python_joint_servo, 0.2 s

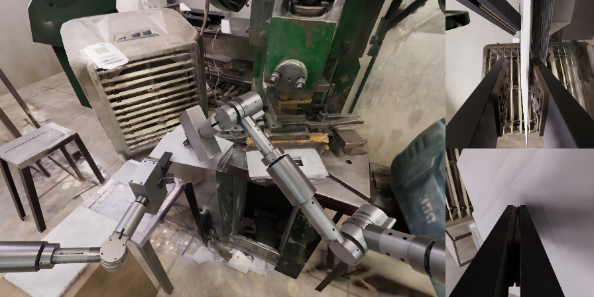R joints 152 -117 -92 -71 6 76 95, 633 114 77, 56 42 -71, -57 -43 -70, 0. L joints 65 76 -21 -100 67 70 -19, 572 173 65, 97 -24 3, 3 1 -100, 15. Torso joints 142. Base. Head 0 42. Camera 82 -2 544, 74 0 -67, -1 -100 0
right.servo_j([2.644, -2.044, -1.603, -1.241, 0.110, 1.326, 1.655])
right.gripper.move(0.000)
left.servo_j([1.127, 1.324, -0.372, -1.750, 1.163, 1.213, -0.330])
left.gripper.move(0.015)
torso.move(0.142)
base.move(0.000, 0.000, 0.000)
head.move(0.000, 0.731)

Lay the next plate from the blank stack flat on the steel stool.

right.servo_j([2.663, -2.044, -1.595, -1.245, 0.112, 1.348, 1.656])
left.gripper.move(0.014)
base.move(0.000, 0.000, -0.001)
head.move(0.000, 0.730)
